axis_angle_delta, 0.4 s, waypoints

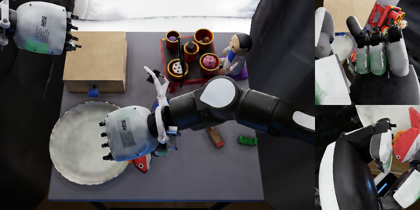R 331 36 63, -52 -3 -85, 10 -99 -2, 49, tips 36 107 76, 38 32 83, 11 74 12, 24 73 -4, 37 72 -19. L 561 223 129, -8 0 -100, 0 -100 0, 27, tips 50 -100 60, 49 -48 63, 29 -76 1, 46 -71 -7, 57 -73 -27. Camera 149 0 702, 41 0 -91, 0 -100 0

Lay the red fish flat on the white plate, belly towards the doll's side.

right position: 1.8 6.4 -0.5; rotation: -0.04 -0.15 0.99 1.9; gripper: 3.3; thumb: 0.0 0.0 0.0; middle: 0.0 0.0 0.0
left gripper: 3.2; thumb: 0.0 0.1 0.0; index: 0.0 -0.1 0.0
